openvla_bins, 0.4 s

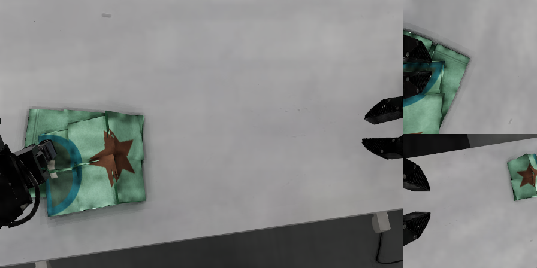R 279 -5 1033, -56 11 82, 20 -94 26, 31. L -284 29 1120, 1 -22 97, 94 -34 -9, 13. Camera 1161, 0 -26 -96

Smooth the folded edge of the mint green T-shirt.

128 128 128 128 128 128 84 129 116 109 157 119 132 0
